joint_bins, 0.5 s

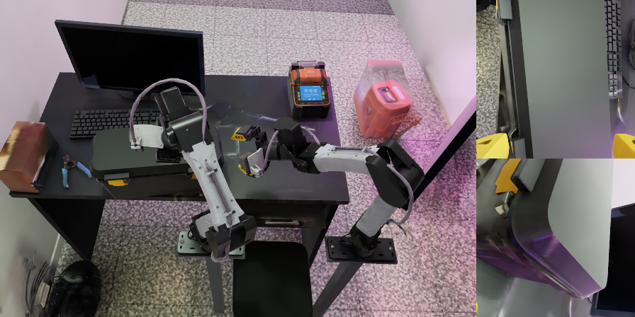R joints 50 88 47 16 -25 -78, 228 152 188, 20 91 -37, 46 25 85, 93. L joints 30 54 86 -85 -12 -67, 145 351 332, 40 48 -78, 87 6 48, 59. Camera -464 132 1143, 57 2 -82, 4 -100 0

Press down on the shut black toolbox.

117 103 121 109 118 123 254 128 128 128 128 128 128 164
